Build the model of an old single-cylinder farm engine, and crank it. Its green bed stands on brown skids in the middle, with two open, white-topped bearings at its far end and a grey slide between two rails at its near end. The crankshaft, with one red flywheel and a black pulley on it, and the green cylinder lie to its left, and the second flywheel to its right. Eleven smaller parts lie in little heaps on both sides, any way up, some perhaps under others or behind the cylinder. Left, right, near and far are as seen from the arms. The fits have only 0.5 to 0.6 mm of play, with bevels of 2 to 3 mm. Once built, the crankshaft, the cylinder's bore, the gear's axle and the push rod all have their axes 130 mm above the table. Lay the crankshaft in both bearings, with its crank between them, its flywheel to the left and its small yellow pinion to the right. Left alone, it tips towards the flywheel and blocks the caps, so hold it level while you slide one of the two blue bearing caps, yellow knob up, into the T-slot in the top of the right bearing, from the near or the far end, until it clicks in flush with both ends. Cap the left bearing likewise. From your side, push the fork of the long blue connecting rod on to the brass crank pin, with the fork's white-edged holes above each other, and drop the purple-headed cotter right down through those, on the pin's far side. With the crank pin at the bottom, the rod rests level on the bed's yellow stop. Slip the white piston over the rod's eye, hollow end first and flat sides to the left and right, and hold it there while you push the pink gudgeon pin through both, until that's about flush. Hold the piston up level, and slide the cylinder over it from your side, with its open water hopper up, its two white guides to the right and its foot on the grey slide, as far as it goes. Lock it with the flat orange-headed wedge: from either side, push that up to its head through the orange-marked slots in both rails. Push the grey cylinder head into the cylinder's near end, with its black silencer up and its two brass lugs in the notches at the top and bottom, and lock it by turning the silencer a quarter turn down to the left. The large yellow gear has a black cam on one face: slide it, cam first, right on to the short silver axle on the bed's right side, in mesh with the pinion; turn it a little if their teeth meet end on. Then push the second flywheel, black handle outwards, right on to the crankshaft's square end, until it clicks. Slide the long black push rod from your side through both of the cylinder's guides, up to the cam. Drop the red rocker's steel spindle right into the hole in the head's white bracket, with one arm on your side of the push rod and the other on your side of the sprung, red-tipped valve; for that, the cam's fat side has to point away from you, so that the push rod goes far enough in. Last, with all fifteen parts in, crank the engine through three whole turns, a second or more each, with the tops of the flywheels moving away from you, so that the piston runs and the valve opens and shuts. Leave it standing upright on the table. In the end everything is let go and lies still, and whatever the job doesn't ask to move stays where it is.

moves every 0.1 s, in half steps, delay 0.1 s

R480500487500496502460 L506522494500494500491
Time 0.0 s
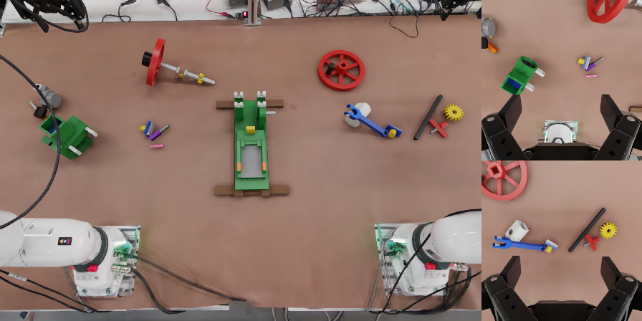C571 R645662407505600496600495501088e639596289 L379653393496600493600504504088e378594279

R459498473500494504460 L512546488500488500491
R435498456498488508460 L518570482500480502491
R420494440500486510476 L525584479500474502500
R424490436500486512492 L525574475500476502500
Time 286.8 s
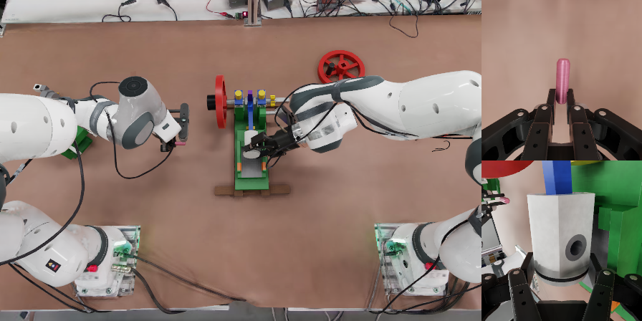C571 R501735338420558489559580492060e607607298 L437739348502600498502497400014e388594276

L556466491504502506490
L558472492504500508490
L560476492502500508490
L570484494502500508490
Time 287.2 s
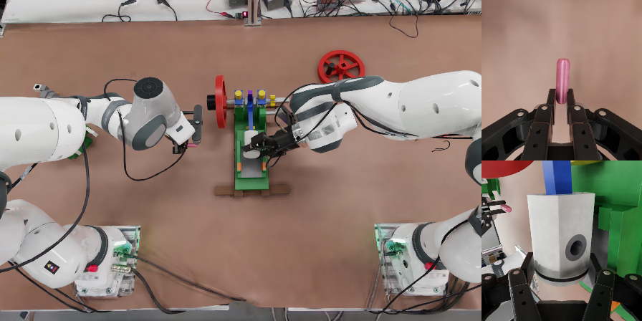C571 R501735338420558489559580492060e607607298 L448736345502600498501498400014e390594275

L576490498502500508490
L552498507502500508490
L548502511502500510490
L546502515504500510490
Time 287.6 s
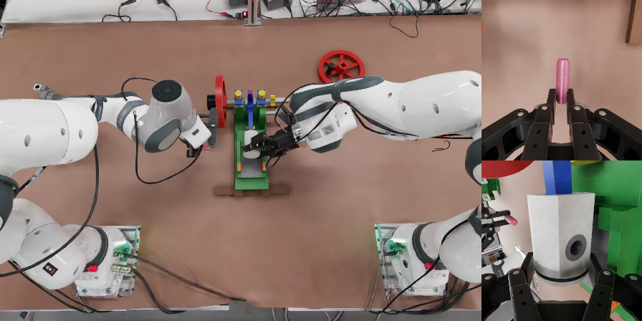C571 R501735338420558489559580492060e607607298 L457736342503600497499497400014e393595276

L548498519504498510490
L548496519504498508490
L532496519504498508490
L523496521504498508490
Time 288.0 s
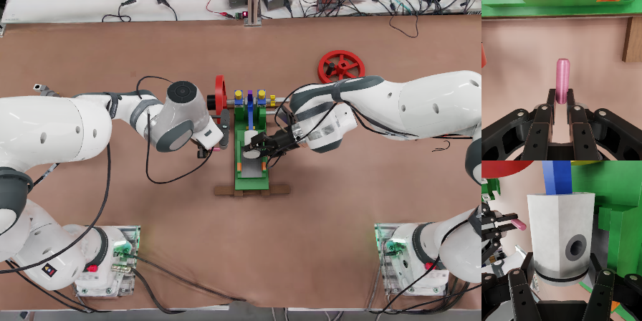C571 R501735338420558489559580492060e607607298 L466736342502600497499497400014e396596279

L517494520504498508490
L513494520504498508490
L513492520504498508490
L511492520504498510490
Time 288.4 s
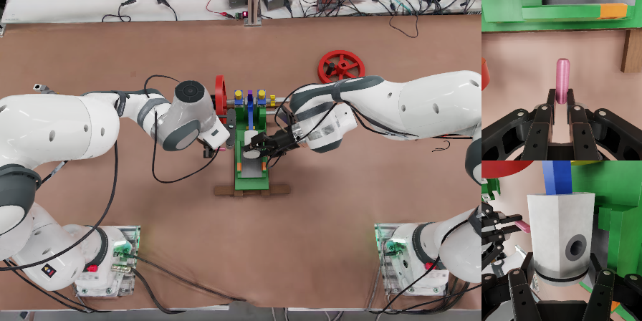C571 R501735338420558489559580492060e607607298 L469737342503600497499497400014e398597281

L512492518504498510490
L511494520504498508490
L511494520506498508490
L505494520506498508490
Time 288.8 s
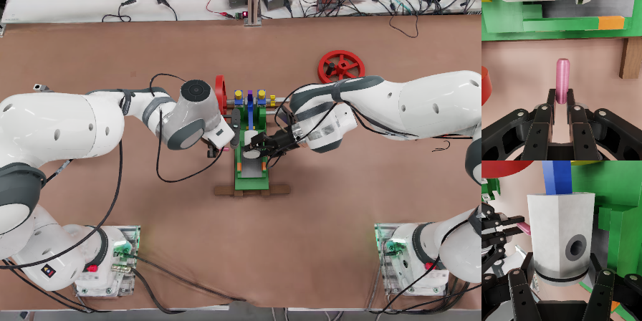C571 R501735338420558489559580492060e607607298 L472737342502600497499497400013e400598282

L501494520506498508490
L495494520506498508490
L491492520506496508490
L491492520506496508490
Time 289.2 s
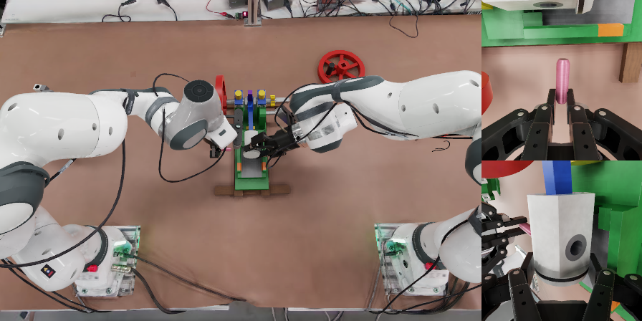C571 R501735338420558489559580492060e607607298 L474737342502600497499497400013e400598282

L491492520506498508490
L491492520506498508490
L491492520506498508490
L491492520506498508490
L491492520506498508490
L491492520506498508490
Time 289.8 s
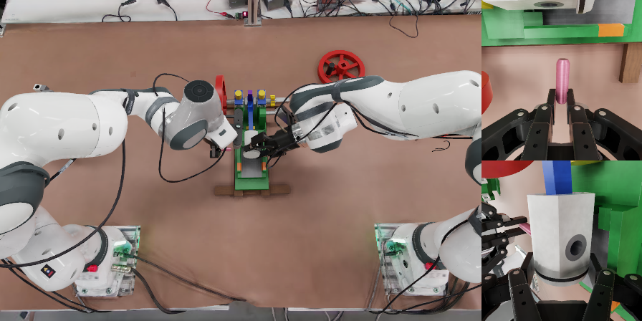C571 R501735338420558489559580492060e607607298 L473737343501600498500498400013e401598282

L492492518504498508490
L494496514
L494498510
L494502508
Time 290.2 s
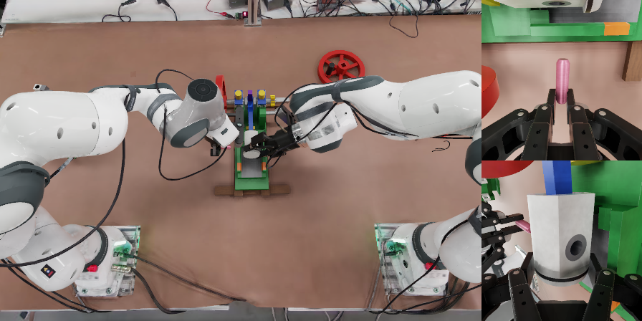C571 R501735338420558489559580492060e607607298 L473736344499600498500498400013e401598282

L494502508
L494502508
L494500508
L494500508
L492500506
L492500506
L492500506
L492500506
L500500506502498500490
L508500506
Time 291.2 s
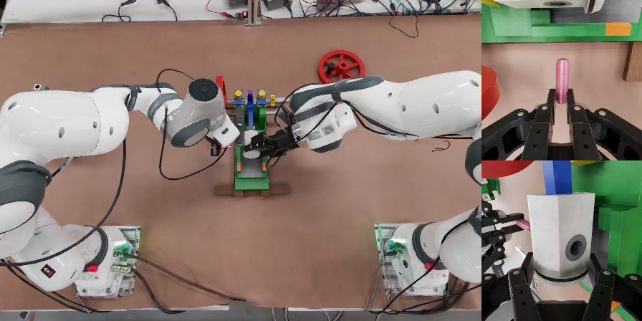C571 R501735338420558489559580492060e607607298 L473736344499600498501498400013e401598283

L516500506
L522502505
L528502503
L534502501
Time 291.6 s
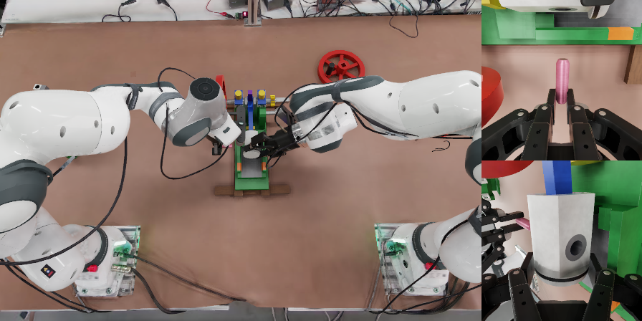C571 R501735338420558489559580492060e607607298 L475736345499600499502499400013e402599283

L534502499
L532502499
L526502499
L524500499
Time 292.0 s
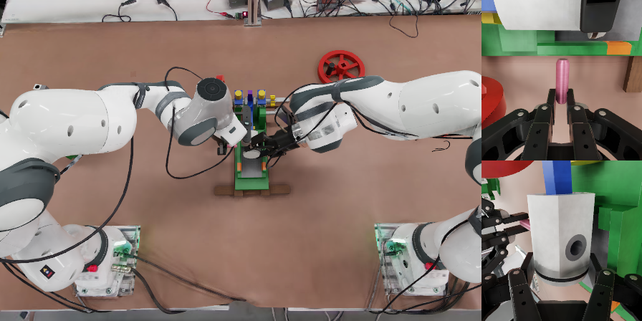C571 R501735338420558489559580492060e607607298 L479736345499600499502499400013e404600285

L522500499
L522500499
L522500499
L524500497
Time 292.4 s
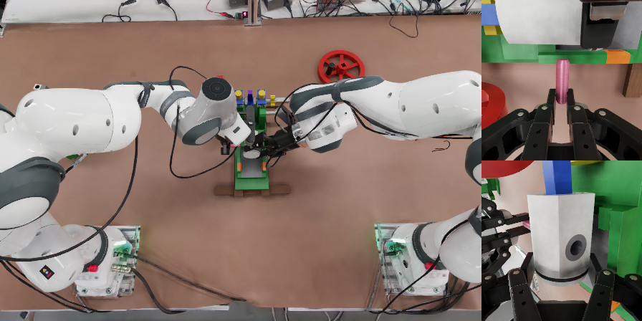C571 R501735338420558489559580492060e607607298 L482736345499600499502499400013e405601286

L518500496
L514500496
L508500496
L506500498
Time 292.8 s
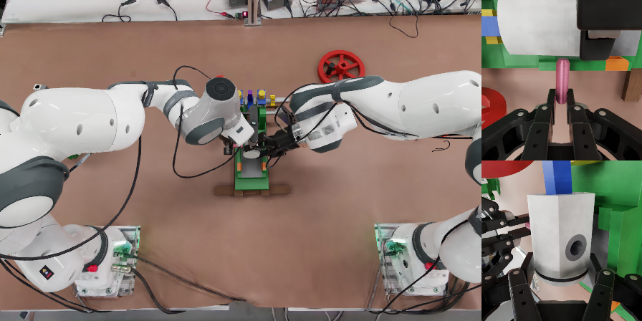C571 R501735338420558489559580492060e607607298 L484736345499600499502499400013e406601286

L504498498
L504498498
L504498496
L504498496
L504498496
L504498496
L504498496
L504498498
L502500498
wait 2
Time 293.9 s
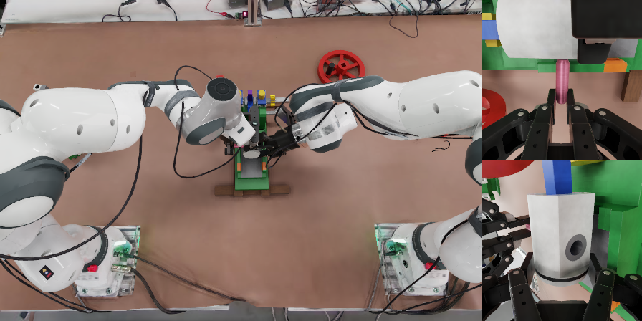C571 R501735337420558489559580492060e607607298 L485736345499600499501499400013e406601286

hold
L502500500
hold
L504500500
L506500500
L508502500
L510502500
L510502500
L510502500
L510500500
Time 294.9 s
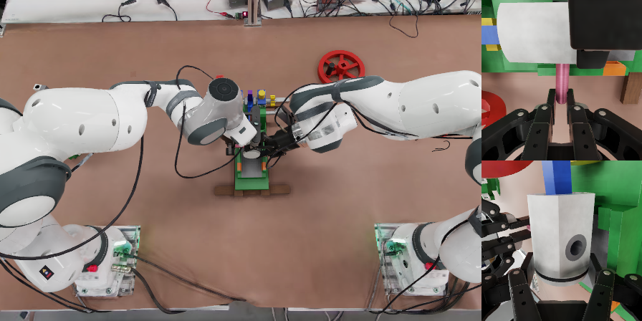C571 R501735337420558489559580492060e607607298 L486736345499600499501499400013e407602287

L510500502
L510500502
L512500500
L512500500500498498490
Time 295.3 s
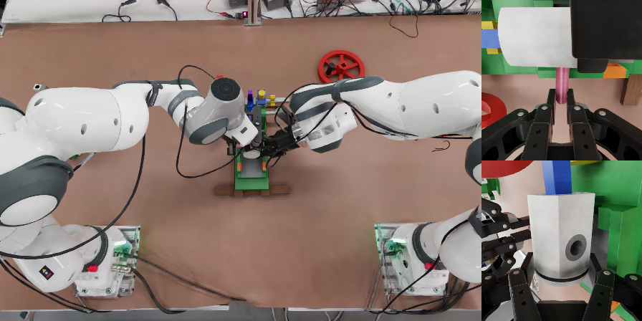C571 R501735338420558489559580492060e607607298 L486736345499600499501499400013e407602287

L512498500
L510498500
L508498500
L508498500
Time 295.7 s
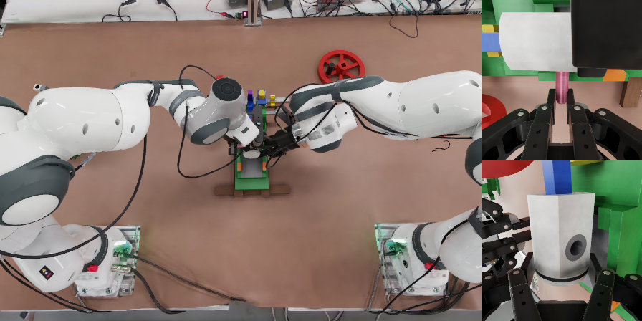C571 R501735338420558489559580492060e607607298 L488736345499600499502499400013e408603287

L506498500
L506498500
L504498500
L504498500
L504498500
L504498500
L504498500
L504498500
L504498500
L504498500
L504500500
hold
L508500500
L512502500
R500502498 L518502500
R498502498 L520502501
R496502498 L522500501
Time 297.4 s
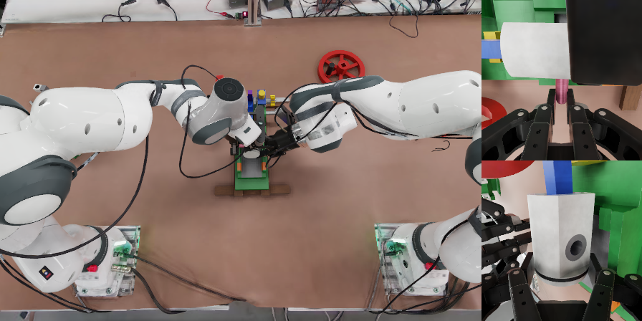C571 R501735338419558489559580492060e607607298 L490736345500600499502499400013e409603288

R496502498 L522500501
R494500498 L520500501
R492500498 L518498500
R494500498 L512500500
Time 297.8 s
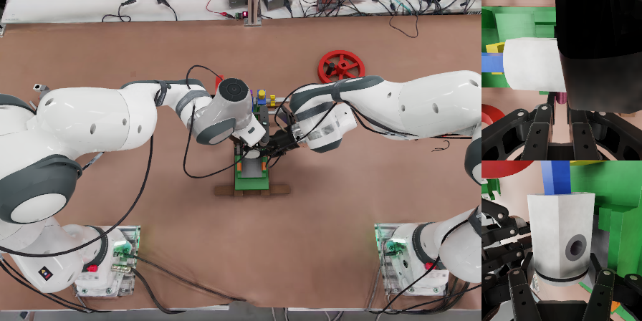C571 R501735338419558489559580492060e607607298 L493736345500600499502499400013e410604288

R494500498 L504500502
R494496498 L502494502
R494490500 L502488502
R494486500 L502484502
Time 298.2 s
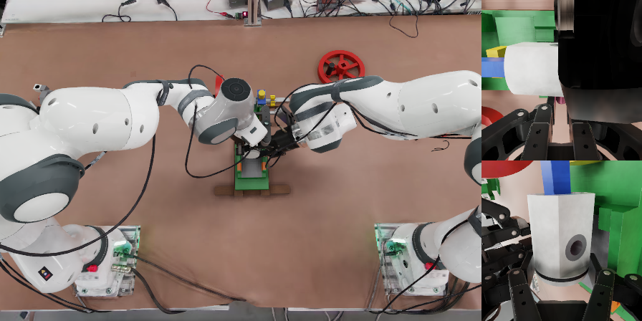C571 R501735338419558489559580492060e607607298 L493736345500600499502499400013e411604289

R494482498 L502480502
R496482498 L502480502
R496482498 L504482502
R496484498 L504482502
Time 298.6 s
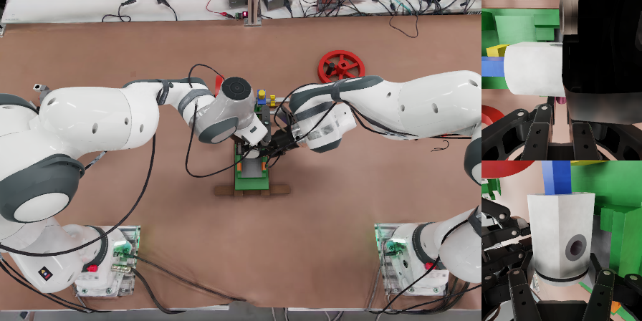C571 R500735338419558489559580492060e607607298 L493736345499600498502498400013e411604289

R496484498 L504482500
R496484498 L504482500
R496484498 L504482500
R496484498 L504482500
R496484498 L504482500
R498484498 L504484500
R498486498 L506486500
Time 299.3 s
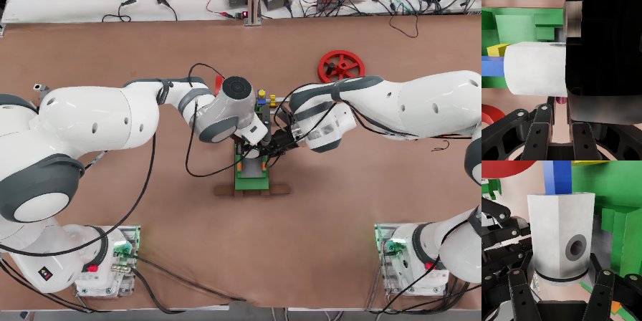C571 R500735338419558489559580493060e607607298 L493736345499600498502498400013e410604289

R498486498 L506486500
R498488498 L506488500
R498488498 L506488500
R498488498 L506488500
R498488496 L506488500
R498488496 L506488500
R498488496 L506488500
R498490496 L506488500
R498490496 L506490500
R498490496 L506490500
R498490496 L506490500
R498490496 L506490500
R498490496 L506490500
R498490496 L506490500
R498490496 L506490500
R498490496 L506490500
R498490496 L506490500
R498490496 L506490500502500500514
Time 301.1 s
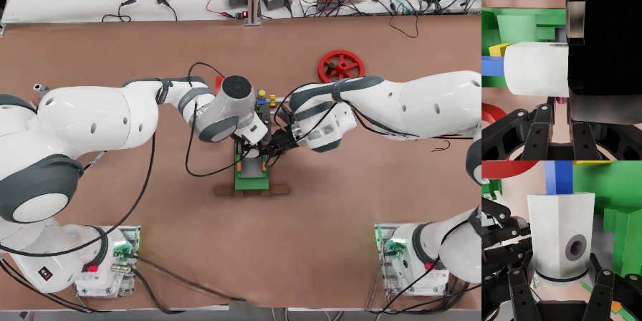C571 R500734338419558489559581493060e607607298 L493735345499600498503498400013e410604288

R498490496 L506490500502500500510
R498492496 L506490500502500500510
R496490498 L502494496
R496488498 L498504492
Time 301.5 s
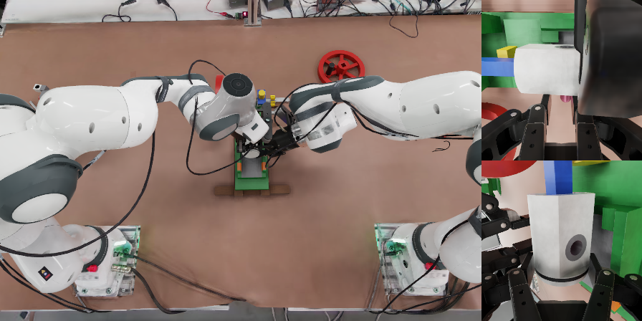C571 R500734338420558489559580493060e607607298 L494733346499600499502499400023e410604288

R496488498 L498506492
R496488498 L498506492
R496488498 L498506492
R496488498 L498506492
R496488498 L498506492
R496488498 L498506492
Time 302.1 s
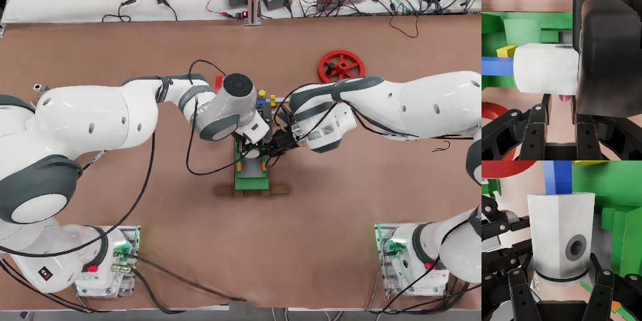C571 R500734338420559489559580492060e607607298 L494733346499600499503499400023e410604288

R496488498 L494508494
R496490500 L492512494
R496490500 L492512494
R496490500 L492512494
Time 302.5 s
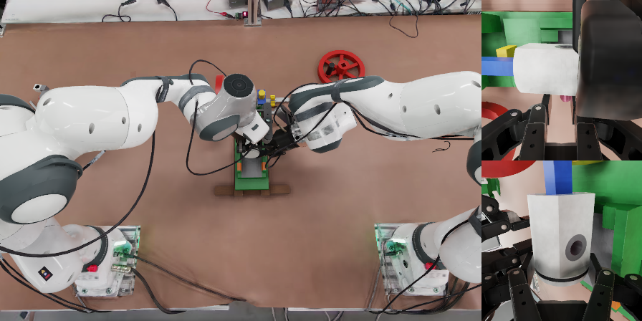C571 R500734337420559489560580492060e608606297 L493733346498600499502499400023e410604288

R496492500 L494510496
R498492500 L494510496
R498492500 L494510496
R498492500 L494510496
R498492500 L494510496
R498492500 L494510496
R498492500 L494510496
R498492500 L494510496
R496492500 L494510496
R496492500 L494510496
R498492500 L494510496
R498492500 L486504496
R498492500 L480498495
R498492500 L468490495
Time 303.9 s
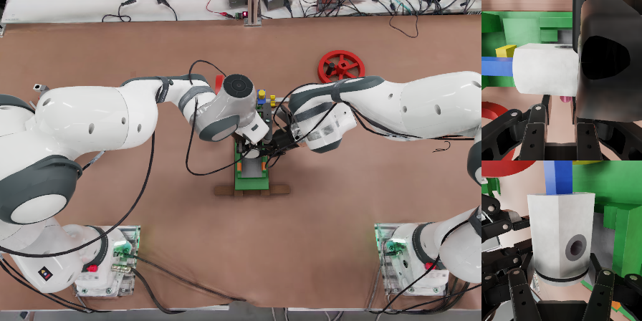C571 R500734337420559489560580492060e608606297 L493733346499600500502500400023e410604288

R498494500 L460482495
L448474489492500496500
R502504498 L438466486486502490500
R502510500 L435478478478504483500
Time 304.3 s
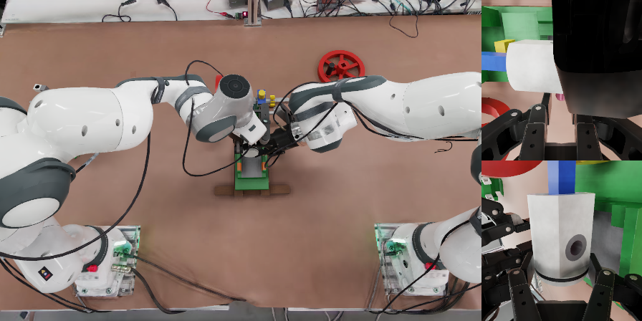C571 R499731337419558489559580492060e608606296 L491731344500600498503498400023e407602286

R504512500 L431494472475506479500
R504514500 L442514486476506481477
R504514500 L458526501482506484477
R504514500 L476526513486504488478
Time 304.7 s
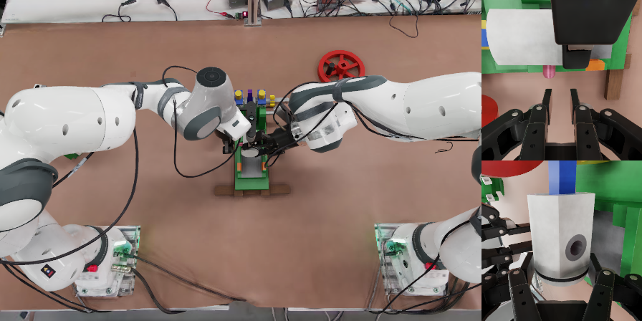C571 R499731337419558489559580492060e608605296 L483732342508599487500487401003e403600285

R504514500 L488520514488504490495
R504514500 L500518514490502492500
R504514500 L508520514492502494500
R504514500 L514520516492502494500
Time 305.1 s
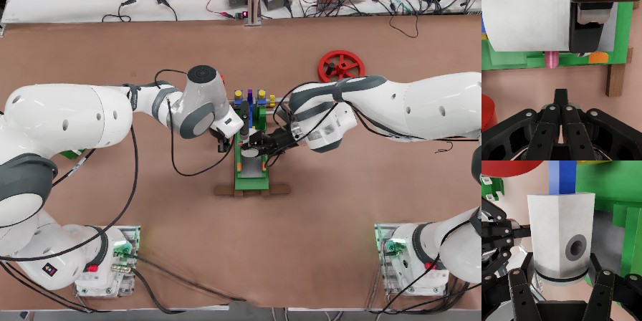C571 R499731337419558489559580492060e608605296 L482734342510598486499486401000e402600286

R504514500 L514518518492502494500
R504514500 L518512518492502494500
R504514500 L522510519492502494500
R504514500 L524506519492502494500
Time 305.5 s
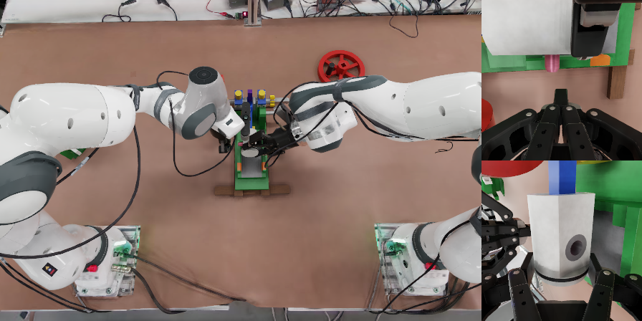C571 R500732337419558489559580492060e608606296 L483735342510598485499485401000e403601287

R502512500 L522506517492502494500
R502510500 L516506516492502494500
R502508500 L510506514492502494500
R502506502 L508506514492502496500
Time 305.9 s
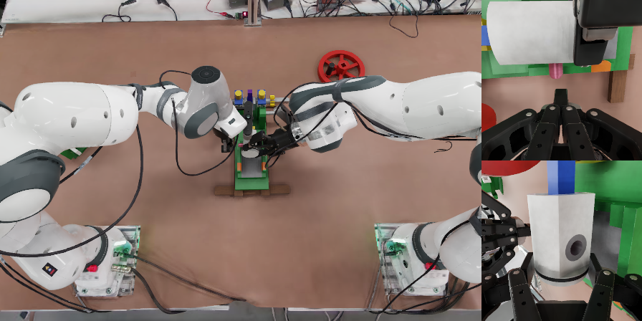C571 R500732337419558489559580493060e608606297 L485735343510598485499485401000e404601288

R500504502 L506506514494502496500
R500504502 L506506514494502496500
R502504502 L506506514494502496500
R500504502 L506506514494502496500
R502504502 L506506514494502496500
R502504502 L506506514494500496500
R502504502 L502506510494500498500
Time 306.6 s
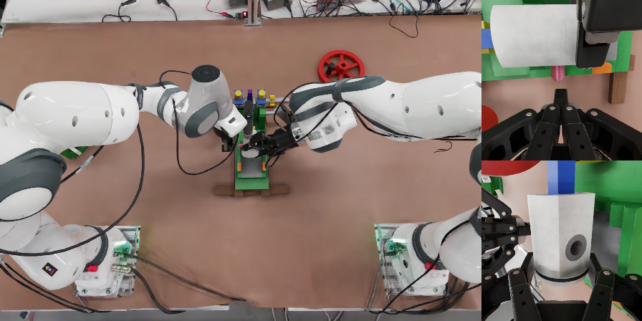C571 R500732337419558489559580493060e608606297 L486736344512598484498484401000e405602289

R502504502 L500504504
R502504502
R502504502 L500498496
R500504502 L500496496
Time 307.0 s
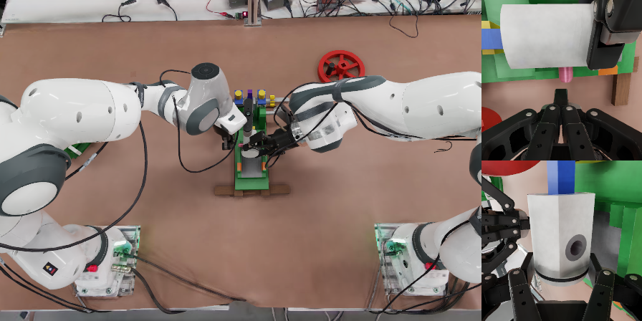C571 R500733337419558489559580493060e608606297 L486736345512598483498483401000e405602290

R500504502 L500496498
R500504502
hold
L498502500
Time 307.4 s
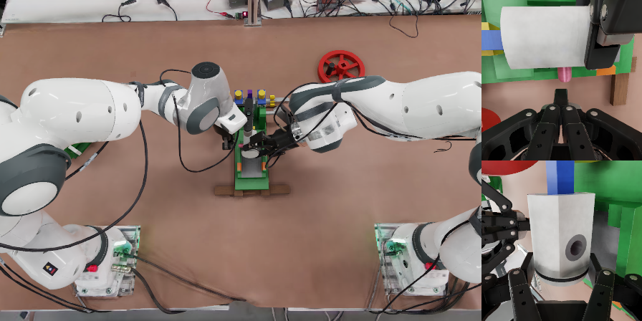C571 R500733337419558489559580492060e608606297 L486736345512598482498482402000e405602290

L498504504
L500504504
L504504502
L504500500
L504494498
L502490496
L502488494
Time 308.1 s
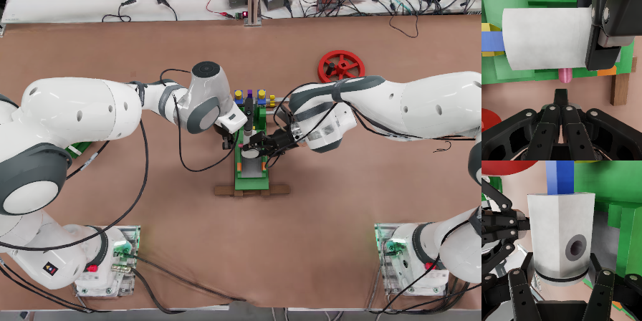C571 R500733337419558489559580492060e608606297 L486736345512598482498482402000e405603290

L500490494
L498490494
L498492496
L496492496
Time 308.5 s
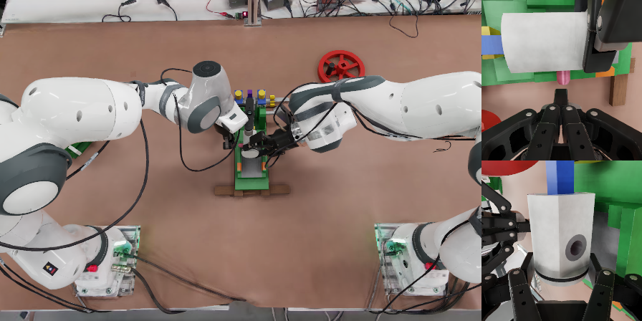C571 R500733337420558489559580492060e608606297 L487735344512598482497482402000e405603290

L496492496
L496492496
L496492496
L496492496
L496492496
L496492496
L496492496
L496492496
L496494496
L496496496
L496500496
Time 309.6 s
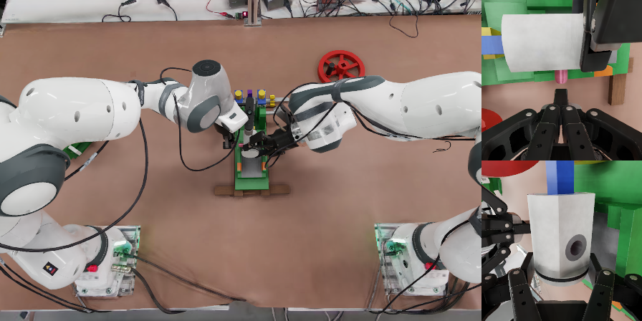C571 R500733337420558489559580492060e608606297 L487734344512598482497482402000e405602290

L496502496
L496504496
L496504496
L498502498
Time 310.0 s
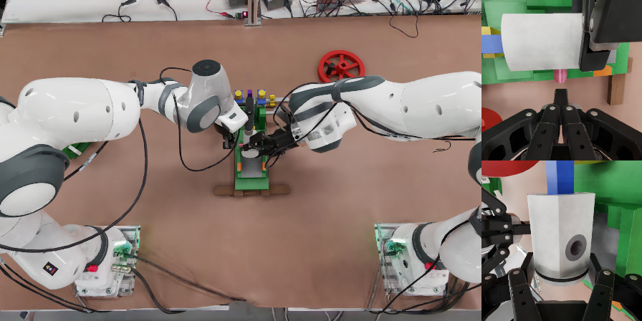C571 R500733337420558489559580492060e608606297 L486734344512598482498482402000e405602289

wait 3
L504502504
L506504504
L512504504
L516504504
L522504505
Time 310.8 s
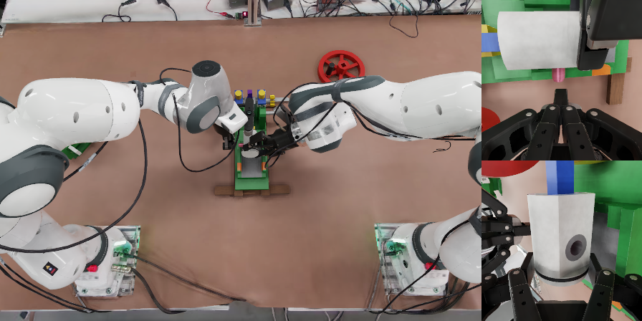C571 R500733337420558489559580492060e608606297 L486734343512598481498482402000e405602289

L524504507
L528504511
L530504513
L532504515
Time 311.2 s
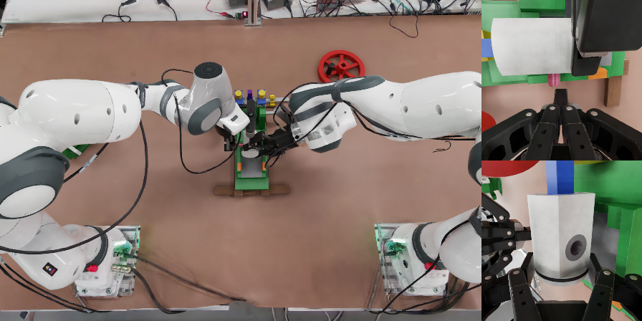C571 R500733337420558489559580492060e608606297 L488734342512598482498482402000e405602289

L534506517
L534508517
L536512517
L532514519
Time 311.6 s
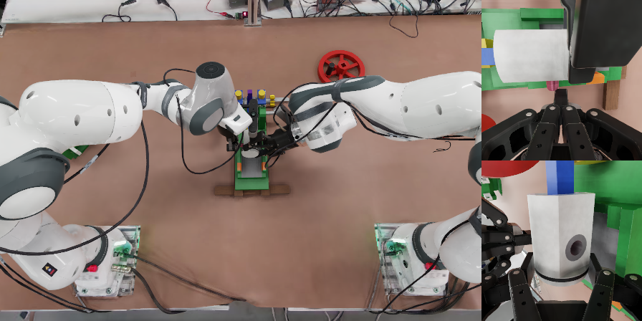C571 R500733338420558489559580492060e608606297 L490733342513598482499482402000e405602289

L528516519
L525516521
L521518521
L521518521
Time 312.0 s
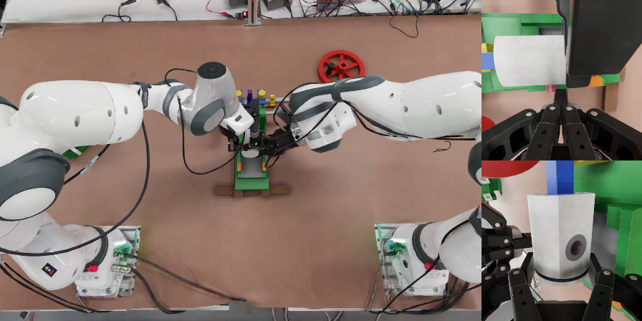C571 R500733338420559489559580492060e608606297 L491733342513598482499482402000e406602289

L521518521
L521518521
L521518521
L519518521
R498496498 L518516518
R496492496 L512512516
R494488496 L508508516
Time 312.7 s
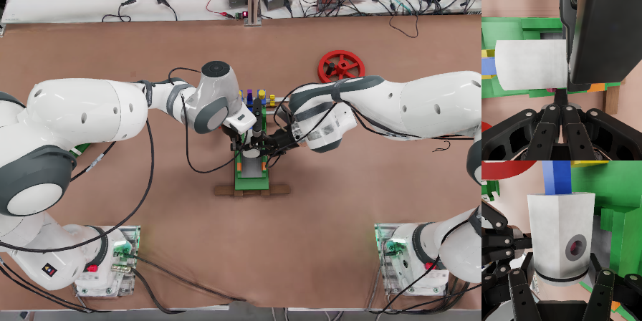C571 R501735338420559489560580492060e608607298 L493734342512597480498481402000e407604290

R492488496 L506508516
R492488496 L504508516
R492488496 L504508516
R492488496 L502508516
R492488496 L502508516
R492488496 L502508516
R492488496 L502508516
R494488496 L502508516
R494488496 L502508516
R494488496 L502508516
R494488496 L502506512
R494488496 L502502508
R494488496 L500498504
R494488496 L498496500
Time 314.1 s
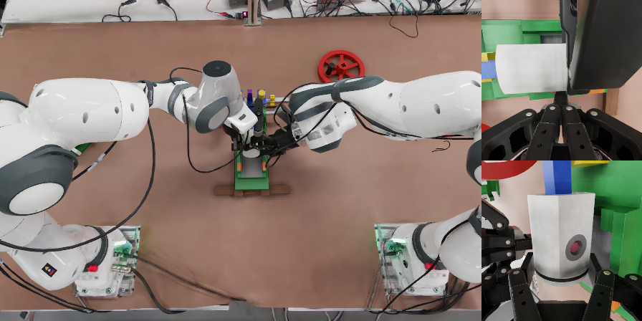C571 R501734338420559489560580493060e608607298 L494734342513597481498481402000e407604291

R496490496 L496494496
R498494496 L496492494
L492490492
L486490492
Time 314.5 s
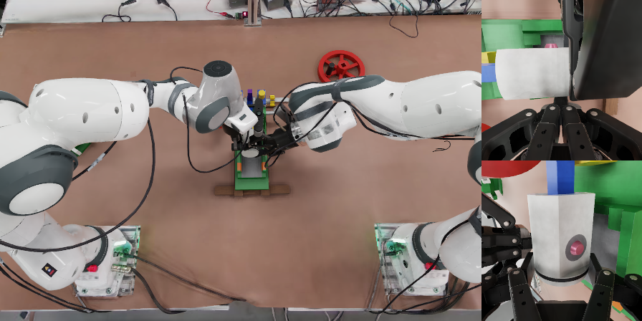C571 R500733338419558489559580493060e608606297 L493734342512597481498481402000e407604291

L480490491
L474490491
L470490491
R502502498 L464490491
R504502498 L458490491
R504504498 L454488491
